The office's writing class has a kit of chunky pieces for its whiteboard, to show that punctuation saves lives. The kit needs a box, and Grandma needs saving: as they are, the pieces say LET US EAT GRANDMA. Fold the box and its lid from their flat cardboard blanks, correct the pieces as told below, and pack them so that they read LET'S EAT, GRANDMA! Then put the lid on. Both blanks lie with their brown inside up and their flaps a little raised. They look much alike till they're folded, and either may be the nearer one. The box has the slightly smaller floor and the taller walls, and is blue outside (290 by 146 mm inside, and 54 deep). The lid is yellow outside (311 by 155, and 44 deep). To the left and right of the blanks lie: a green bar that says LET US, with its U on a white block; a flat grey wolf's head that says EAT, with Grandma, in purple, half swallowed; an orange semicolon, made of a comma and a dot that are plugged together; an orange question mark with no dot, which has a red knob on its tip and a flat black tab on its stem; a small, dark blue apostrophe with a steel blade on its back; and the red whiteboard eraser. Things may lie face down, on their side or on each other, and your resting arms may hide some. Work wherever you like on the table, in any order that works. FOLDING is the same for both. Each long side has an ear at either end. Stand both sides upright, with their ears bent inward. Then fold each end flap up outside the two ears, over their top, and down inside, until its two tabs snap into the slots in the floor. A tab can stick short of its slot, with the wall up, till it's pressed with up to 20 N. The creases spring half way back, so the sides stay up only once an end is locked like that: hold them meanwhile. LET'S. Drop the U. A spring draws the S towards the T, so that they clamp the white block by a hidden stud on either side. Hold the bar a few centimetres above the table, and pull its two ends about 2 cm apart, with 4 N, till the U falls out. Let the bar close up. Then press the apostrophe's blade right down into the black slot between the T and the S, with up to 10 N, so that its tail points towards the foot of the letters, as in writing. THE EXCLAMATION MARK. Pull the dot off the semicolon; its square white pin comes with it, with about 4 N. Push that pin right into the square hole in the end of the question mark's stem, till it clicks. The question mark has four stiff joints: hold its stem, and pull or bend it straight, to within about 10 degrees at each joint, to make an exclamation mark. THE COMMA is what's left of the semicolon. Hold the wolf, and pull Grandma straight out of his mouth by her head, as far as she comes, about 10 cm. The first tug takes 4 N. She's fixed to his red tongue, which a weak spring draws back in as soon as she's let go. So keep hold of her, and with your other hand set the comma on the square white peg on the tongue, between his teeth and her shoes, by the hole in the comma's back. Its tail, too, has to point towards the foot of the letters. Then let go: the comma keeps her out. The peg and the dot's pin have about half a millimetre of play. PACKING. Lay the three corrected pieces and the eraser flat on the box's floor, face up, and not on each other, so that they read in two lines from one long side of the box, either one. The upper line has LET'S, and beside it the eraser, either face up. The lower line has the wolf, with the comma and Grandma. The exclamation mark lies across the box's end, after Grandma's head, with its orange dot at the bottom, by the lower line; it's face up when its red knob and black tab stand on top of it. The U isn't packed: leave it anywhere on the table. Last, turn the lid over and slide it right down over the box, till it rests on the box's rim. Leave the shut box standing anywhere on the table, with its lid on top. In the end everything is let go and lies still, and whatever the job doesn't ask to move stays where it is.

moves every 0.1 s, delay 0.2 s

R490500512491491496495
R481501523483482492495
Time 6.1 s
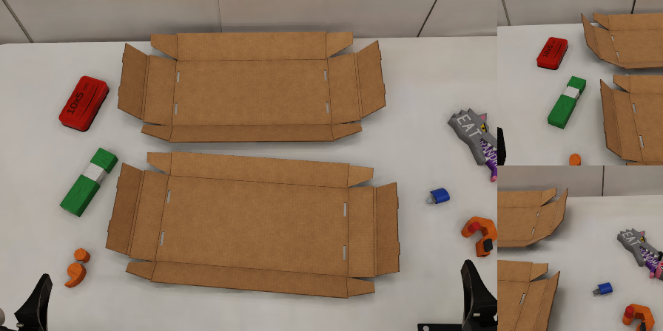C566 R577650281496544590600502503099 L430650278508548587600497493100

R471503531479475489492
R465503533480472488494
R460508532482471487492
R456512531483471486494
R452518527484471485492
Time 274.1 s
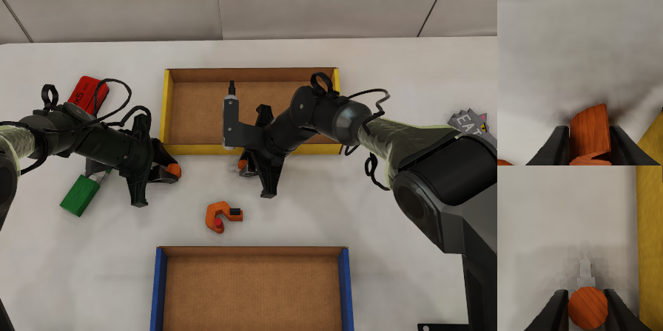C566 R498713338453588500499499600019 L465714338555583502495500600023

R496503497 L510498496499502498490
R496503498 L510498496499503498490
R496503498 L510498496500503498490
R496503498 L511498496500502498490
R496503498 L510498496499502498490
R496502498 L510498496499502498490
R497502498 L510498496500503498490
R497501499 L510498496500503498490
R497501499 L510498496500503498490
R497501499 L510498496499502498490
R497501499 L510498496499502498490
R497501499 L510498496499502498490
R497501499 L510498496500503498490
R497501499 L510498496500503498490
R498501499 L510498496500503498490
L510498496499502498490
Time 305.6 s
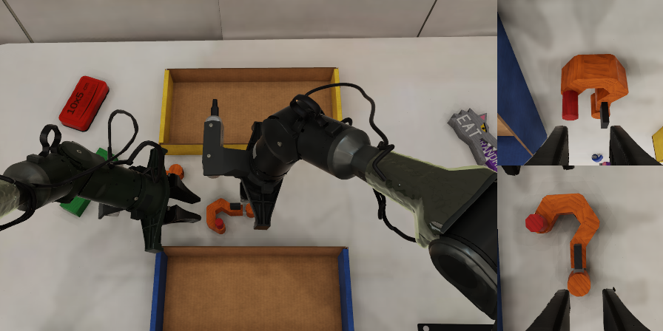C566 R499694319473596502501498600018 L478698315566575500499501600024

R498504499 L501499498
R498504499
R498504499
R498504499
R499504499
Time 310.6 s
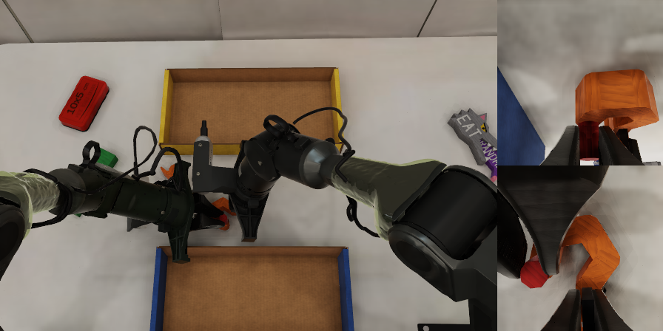C566 R495709319474597501500499600006 L487708313568574501497501600000

R501500498499500500495 L501499502
L501499502
L501499502
L501499502
L501499502
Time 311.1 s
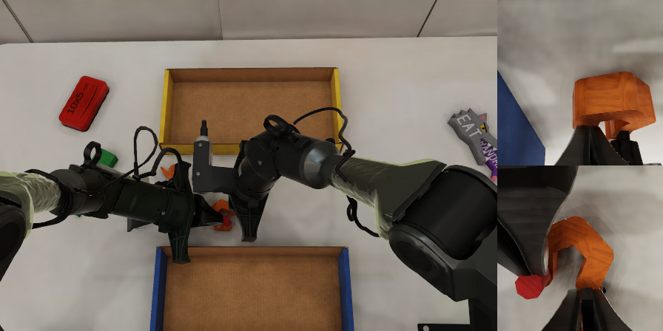C566 R495709319474597501500499600006 L488708313567574501497501600000

L501499502
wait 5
L499499499499500500522
L497499498500501500522
L497498497500501500515
L496498496
L500498496
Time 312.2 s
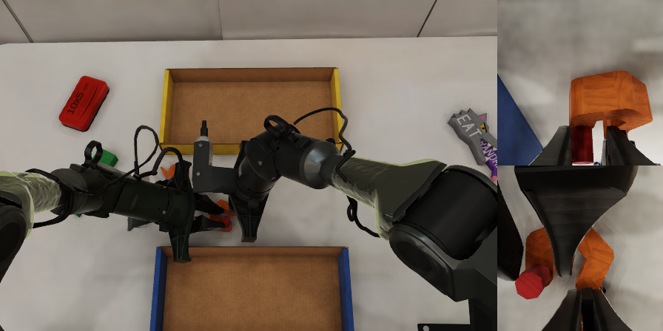C566 R495709319474596501500499600006 L488708314567574501497501600021

L503500496
L504500496
L506500497
L507501498
L507501500
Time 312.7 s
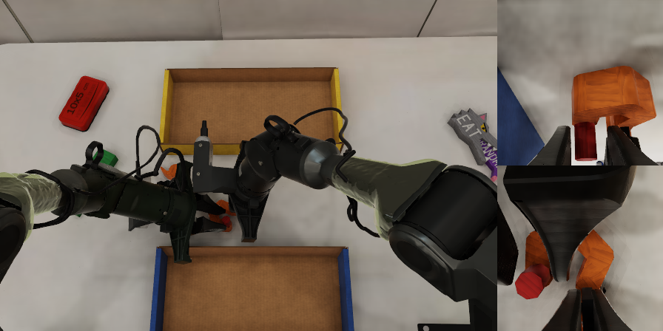C566 R495709319474596501500500600006 L489708313567574501499500600021

L504501501
L502501501
L500502500
L500502499
hold
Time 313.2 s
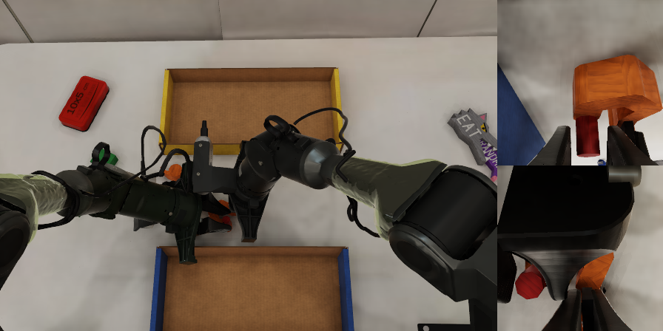C566 R495709319474596501500500600006 L490708313567574501498500600021

L500502499
L499502499
L499502499
L499502499
L499502499
L499502499
L499502499
L499502499
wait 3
L499501500499500500478
L499500500499500500478
L500500500500500500489
L500500500500500500489
L500500500500501500489
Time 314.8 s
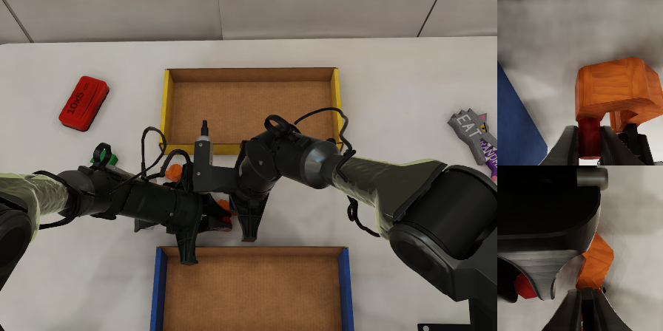C566 R495709319474596501500499600006 L490708312567574501498501600012

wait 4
L492500500500498500490
R499500499 L484500501500495500490
R499499498 L477500501500493500490
R499499497500501500495 L474500500500492500490
R499499497 L474500500500492500490
R499499496 L474499499500492500490
R499499496500501500495 L474499499500492500490
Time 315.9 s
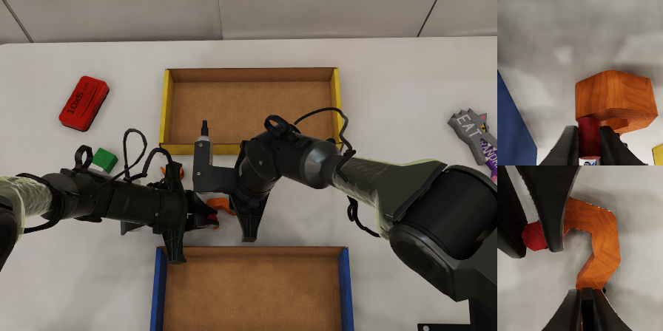C566 R495709319474597501501500600006 L482708314567574507488501599012

R499499496 L474499499500493500490
R500499497501502500495 L480499501500498500490
R501499497 L485499503501503500490
L489498503501508501490
R501498500501502501495 L491498504501510500490
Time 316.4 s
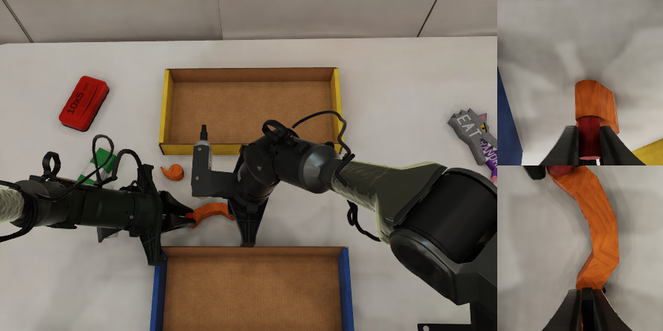C566 R494709316474597500502500600006 L473708314567574510484502599012

R507498501 L488498506501511500490
R513499501 L484499508501512500490
R515499502 L482499507501510500490
R519501503 L479501507500506501490
R520502503 L481503506500502503490
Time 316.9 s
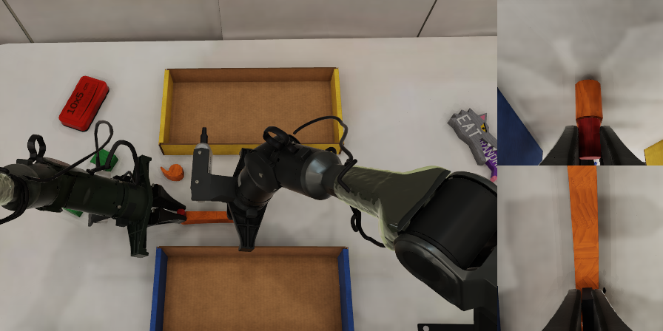C566 R493707315470596503503498600006 L471706316570572498502501600012

R520504504499500496495 L483505506500499504490
R520505505499500496495 L484507506500497505490
R517505504499500496496 L488508506500496504490
R515506503498500495496 L492508506500495505490
R514506503498500495496 L494508505500495505490
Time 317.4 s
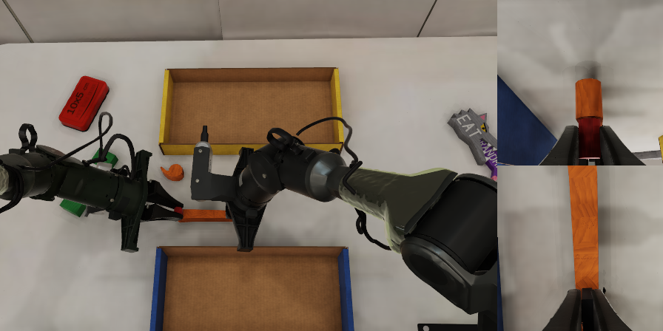C566 R493707315469595503504498600005 L471705316571570495506500600012

R512506503498500495496 L497508505500495505490
R509506503499499495496 L498508505500496505490
R505505503499499496495 L500507505500496504490
R504504503499499496495 L500506504500496503490
R504503503500499497495 L499505504500497503490
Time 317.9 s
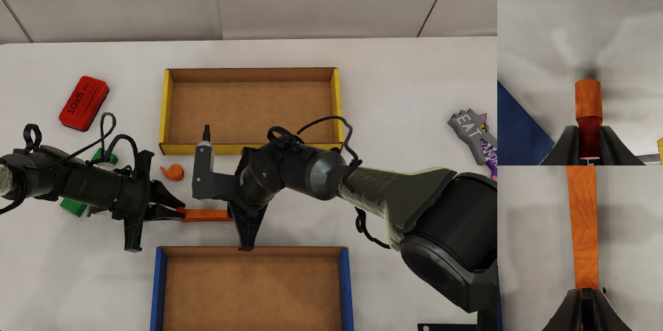C566 R494707315471596502505499600006 L471706316570572496505501600012

R504503502 L498504503500498503490
R503503502 L498503503500498503490
R503502502 L498503503500498502490
R503502502 L498503503500498502490
R503502502 L497503503501498503490
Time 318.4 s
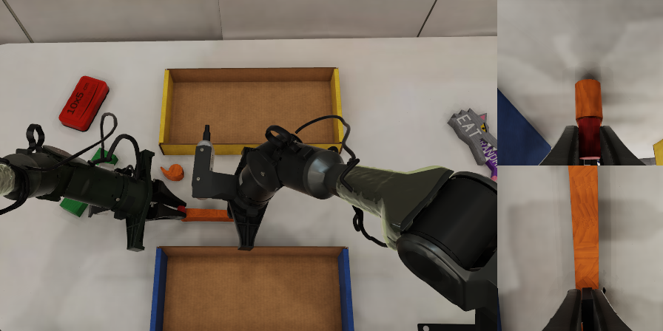C566 R494708316472596502506500600005 L472707317569572497503501600012

R503502502 L497503503501498503490
R503502502 L497503503501498502490
R503501502 L497503502
R502501501 L497503502
R502501501 L497503502500498502490
R502501500 L497503502500498503490
R502502500 L497503502500498503490
